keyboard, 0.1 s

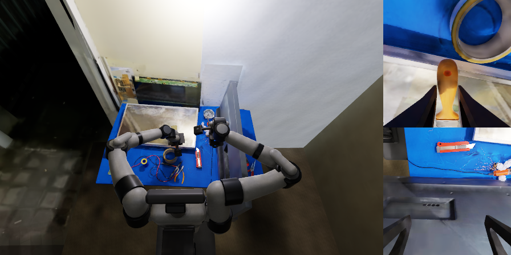R 120 915 500, 0 100 0, -2 0 100, 89. L -96 1143 593, -4 98 19, -99 -1 -17, 25. Camera 1247, 0 85 53, 100 0 0

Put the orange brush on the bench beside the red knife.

L> d25 r1 s5 q1 x25
